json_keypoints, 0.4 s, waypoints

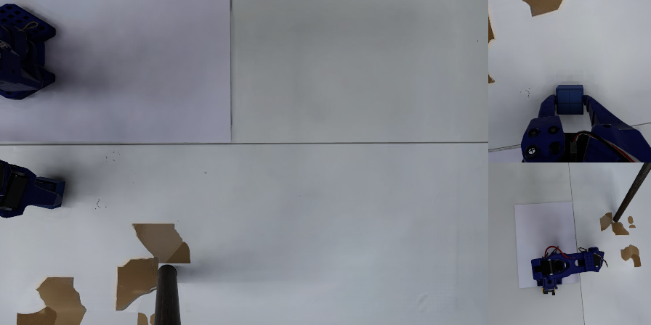R 30 -165 28, 3 -24 -97, -99 15 -7, 30. Camera 262 -97 419, 0 -3 -100, 100 8 -1
{"arm": {"points": [26.1, -136.1, 144.9, 54.6, -168.5, 30.1, 5.4, -161.2, 26.7]}}

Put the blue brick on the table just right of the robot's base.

{"arm": {"points": [25.9, -134.1, 136.9, 66.6, -168.3, 23.0, -6.9, -157.4, 17.8]}}
